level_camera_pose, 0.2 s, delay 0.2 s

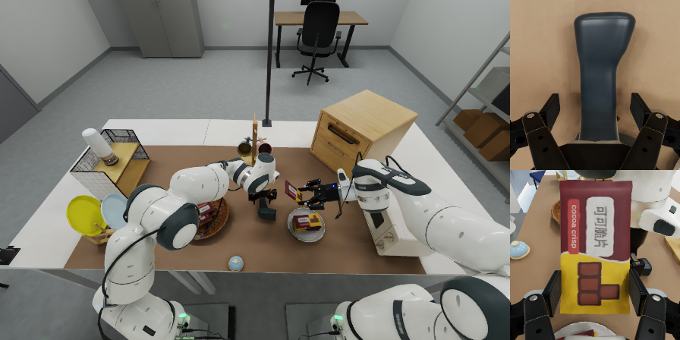R 187 755 495, -90 41 12, 13 0 99, 66. L 28 950 585, -3 100 -1, 100 3 7, 79. Camera 964, -1 76 65, 100 1 0
R547689374410541512513500599066 L507738396497600499600503507079

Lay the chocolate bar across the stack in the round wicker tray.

R546691373419558508509499600026 L505721395498600500600502501088
